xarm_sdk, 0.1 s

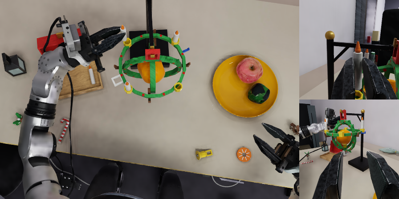R 258 -242 212, 44 86 26, 89 -46 -1, 30. L 402 100 272, 48 -82 31, -87 -49 4, 10. Camera 136 -17 828, 23 5 -97, 19 -98 0
right.set_servo_cartesian([258.0, -242.5, 211.9, -1.6, -74.8, -115.6])
right.set_gripper_position(307)
left.set_servo_cartesian([402.2, 100.0, 272.4, 7.3, -71.8, 112.8])
left.set_gripper_position(102)

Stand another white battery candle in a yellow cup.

right.set_servo_cartesian([257.9, -242.3, 211.9, -1.6, -74.7, -115.6])
left.set_servo_cartesian([401.6, 94.3, 278.8, -0.6, -69.4, 118.7])
left.set_gripper_position(0)
